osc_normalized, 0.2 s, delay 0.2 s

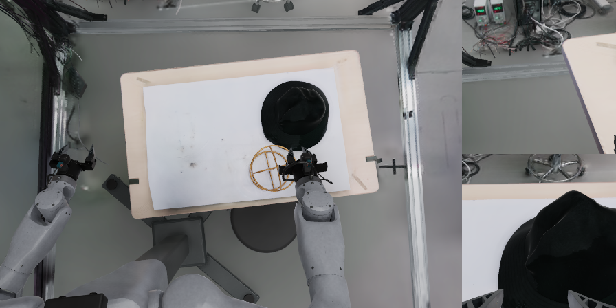R 350 -529 314, 72 -4 -69, -5 -100 1, 32. L 454 205 175, 80 -11 -59, -15 -99 -3, 83. Camera 257 -310 1391, 9 -1 -100, -11 -99 0

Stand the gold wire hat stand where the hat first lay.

[-0.258, 0.110, -0.016, 0.003, 0.051, 0.091, 0.21, 0.000, 0.000, 0.000, 0.000, 0.000, 0.000, -1.00]
